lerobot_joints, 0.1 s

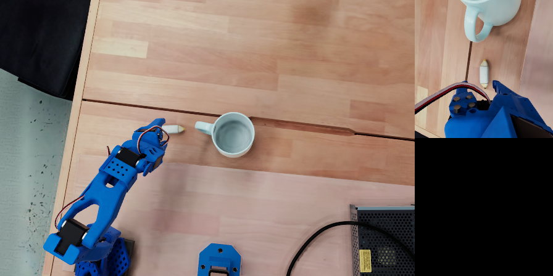R joints 17 3 27 38 31, 235 -69 63, 36 -11 -93, -92 -22 -33, 36. Camera 168 -233 853, 10 10 -99, 20 -98 -8
{"j1.pos": 16.9, "j2.pos": 3.2, "j3.pos": 27.4, "j4.pos": 37.6, "j5.pos": 31.3, "grip.pos": 31}

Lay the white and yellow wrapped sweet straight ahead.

{"j1.pos": 17.0, "j2.pos": 13.9, "j3.pos": 14.1, "j4.pos": 45.9, "j5.pos": 31.3, "grip.pos": 31}
